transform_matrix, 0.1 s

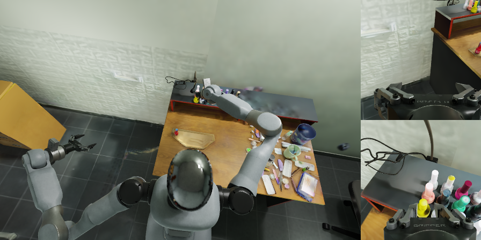R 722 -57 272, 60 18 -78, 29 -96 0, 32. L 302 586 280, 70 -40 -59, -49 -87 1, 102. Camera -145 31 1321, 52 2 -85, 8 -100 2
right matrix: 0.746 0.295 0.597 0.722 0.232 -0.956 0.182 -0.057 0.624 0.003 -0.781 0.272; gripper: 0.032
left matrix: 0.520 -0.489 0.701 0.302 -0.284 -0.873 -0.397 0.586 0.806 0.007 -0.592 0.280; gripper: 0.102

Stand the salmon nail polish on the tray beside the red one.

right matrix: 0.747 0.286 0.601 0.748 0.224 -0.958 0.178 -0.062 0.626 0.002 -0.780 0.274; gripper: 0.031
